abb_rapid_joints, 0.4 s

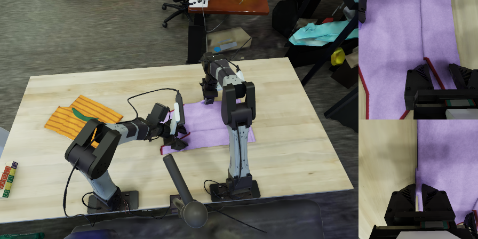R joints 6 131 112 -70 -1 96, 447 -193 16, 1 1 -100, -100 -1 -1, 11. L joints -37 102 49 -5 35 43, 250 -72 20, 1 -72 -69, -100 0 -1, 46. Camera -112 -20 851, 48 -3 -87, -8 -100 -1
T_ROB_R: MoveAbsJ [6.0,131.1,111.6,-69.6,-0.5,95.6], vmax, fine, tool0;
T_ROB_R: g_MoveTo 11.4;
T_ROB_L: MoveAbsJ [-36.9,102.2,48.9,-4.8,35.1,43.2], vmax, fine, tool0;
T_ROB_L: g_MoveTo 45.7;

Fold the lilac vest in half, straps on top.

T_ROB_R: MoveAbsJ [6.7,119.0,103.8,-71.3,0.3,96.6], vmax, fine, tool0;
T_ROB_R: g_MoveTo 0.0;
T_ROB_L: MoveAbsJ [-36.9,102.7,48.8,-6.6,34.3,43.8], vmax, fine, tool0;
T_ROB_L: g_MoveTo 45.8;
